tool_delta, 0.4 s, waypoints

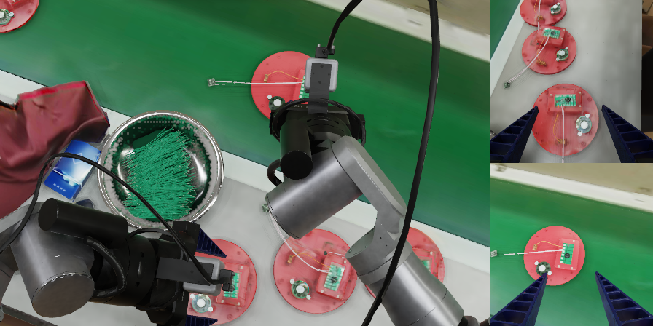R 106 945 329, 4 74 67, 100 0 -6, 68. L -40 933 54, 66 74 -9, -13 0 -99, 89. Camera 1005, 0 97 24, 100 0 0

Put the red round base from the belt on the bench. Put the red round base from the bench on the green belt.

R499493538500500500499 L486489527500500500498
